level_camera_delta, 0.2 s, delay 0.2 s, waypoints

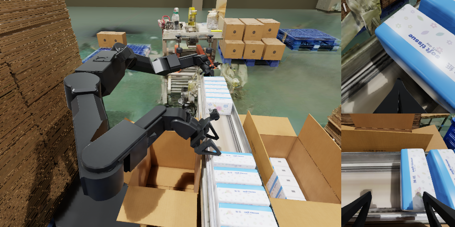R 162 474 498, 82 56 -13, -12 -5 -99, 81. L 295 575 1243, 46 74 -49, -72 0 -69, 0. Camera 933, 0 56 83, 100 0 0

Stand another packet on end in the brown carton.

R472493472499505499501 L499502502500499499500
